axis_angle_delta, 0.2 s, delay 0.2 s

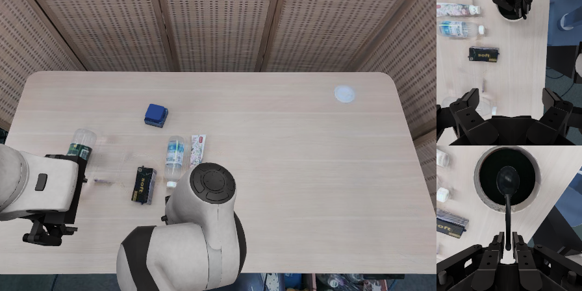R 307 96 146, -14 32 -94, -91 -41 0, 12. L 332 256 320, 1 -1 -100, -100 -3 -1, 85. Camera 266 -16 808, 37 1 -93, 4 -100 0

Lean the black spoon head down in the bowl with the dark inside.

right position: -0.2 -0.2 -0.3; rotation: 0.74 0.64 -0.23 0.2; gripper: 0.0
